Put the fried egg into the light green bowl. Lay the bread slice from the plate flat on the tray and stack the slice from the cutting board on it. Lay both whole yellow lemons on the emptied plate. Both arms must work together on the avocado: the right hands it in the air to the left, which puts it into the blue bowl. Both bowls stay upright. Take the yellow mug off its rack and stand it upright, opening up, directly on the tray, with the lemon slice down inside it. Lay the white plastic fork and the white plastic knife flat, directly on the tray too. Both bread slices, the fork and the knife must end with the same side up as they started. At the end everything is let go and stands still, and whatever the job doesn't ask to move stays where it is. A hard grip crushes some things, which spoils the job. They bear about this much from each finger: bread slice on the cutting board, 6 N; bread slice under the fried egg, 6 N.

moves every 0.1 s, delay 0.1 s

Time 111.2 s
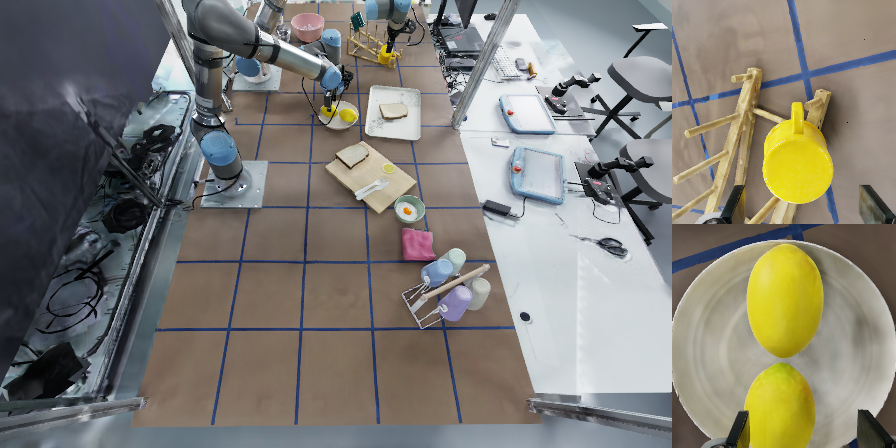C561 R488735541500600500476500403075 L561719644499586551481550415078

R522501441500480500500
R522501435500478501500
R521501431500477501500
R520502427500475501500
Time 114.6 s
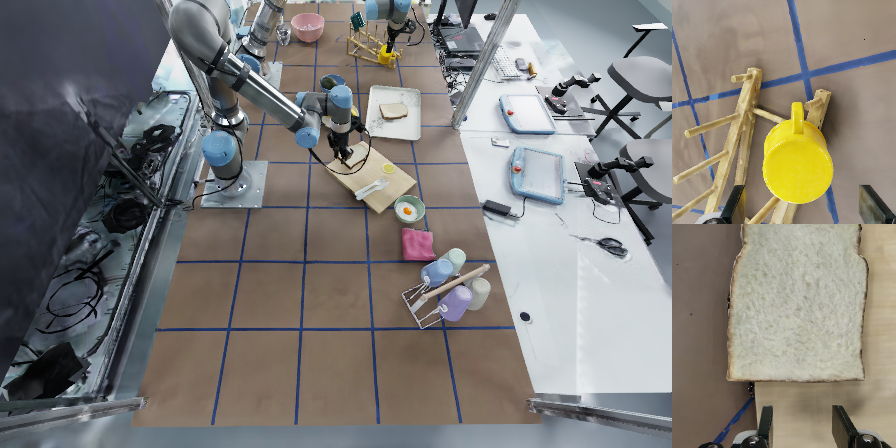C561 R499740465500600500565500424044 L561719644499586551481550415078

R500520499
R502520501
R504520503
R508516507
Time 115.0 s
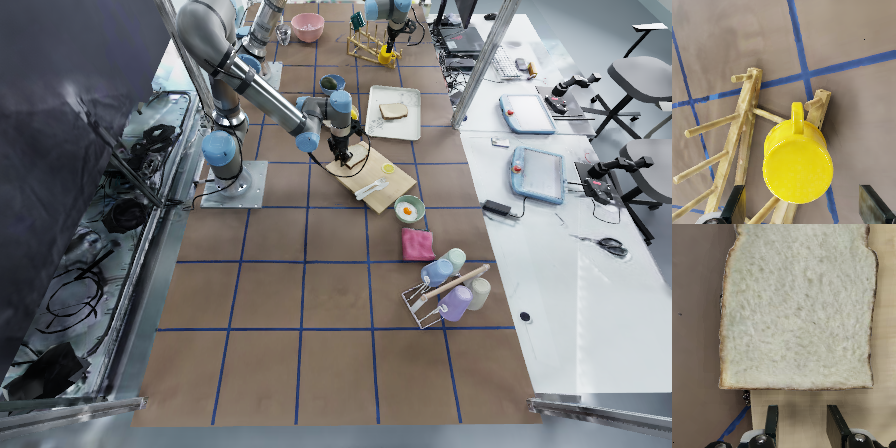C561 R499745464500600500565499424037 L561719644499586551481550415078

R512511511
R515506514
R518503515
R519501516
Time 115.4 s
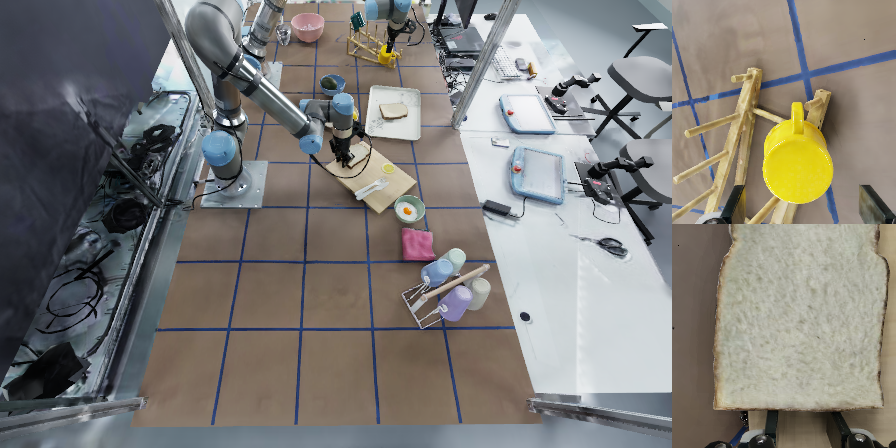C561 R501748466500600500565500424037 L561719644499586551481550415078

R519501516
R519501516
R518501516
R514501513
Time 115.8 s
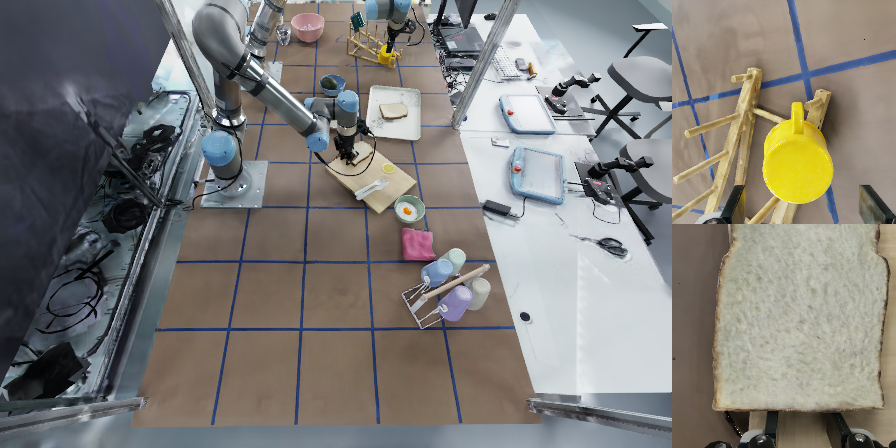C561 R506748470500600500565499424037 L561719644499586551481550415078

R514501513
R513501512
R511501511
R500500500
